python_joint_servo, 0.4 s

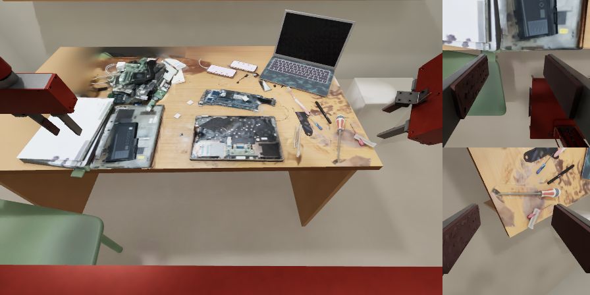R joints 166 -67 -93 -101 34 149 -57, 485 -402 244, 43 0 -90, 85 -34 40, 65. L joints -148 -62 127 -113 -61 127 -58, 489 404 207, 18 0 -98, 1 -100 0, 51. Torso joints 577. Base. Head 0 52. Camera 113 0 605, 63 0 -78, 0 -100 0
right.servo_j([2.895, -1.162, -1.618, -1.759, 0.598, 2.594, -0.994])
right.gripper.move(0.065)
left.servo_j([-2.584, -1.077, 2.221, -1.969, -1.063, 2.210, -1.004])
left.gripper.move(0.051)
torso.move(0.577)
base.move(0.000, 0.000, 0.000)
head.move(0.000, 0.904)

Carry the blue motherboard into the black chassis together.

right.gripper.move(0.064)
left.gripper.move(0.050)
base.move(0.019, -0.001, -0.002)
